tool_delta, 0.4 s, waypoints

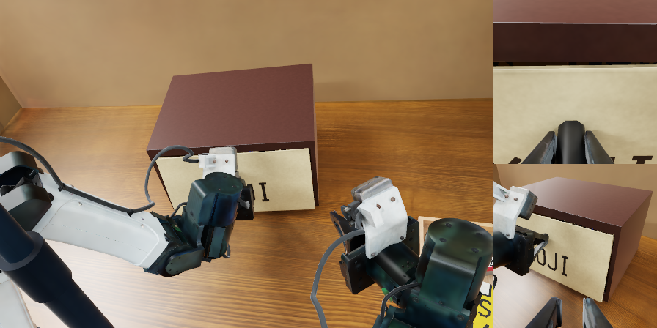R 50 476 350, -44 17 88, 89 0 45, 13. L -123 578 537, 10 30 95, 99 -2 -10, 16. Camera 700, -12 71 70, 99 16 0

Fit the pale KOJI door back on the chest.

R500500500500500500499 L500500504500499501484
